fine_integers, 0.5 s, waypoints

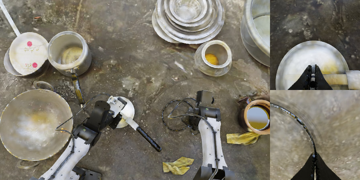R 347 -193 37, -2 1 -100, -40 -92 0, 4. L 320 129 77, 59 -32 -74, -43 -90 5, 8. Camera 186 22 1095, 22 6 -97, 26 -97 0
34708,-19287,3666,-30675,6350,311,352,32001,12926,7719,26990,-5859,10151,796

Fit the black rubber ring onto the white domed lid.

29960,-19453,9124,-28942,1783,338,0,32001,12926,7719,26999,-5856,10123,0
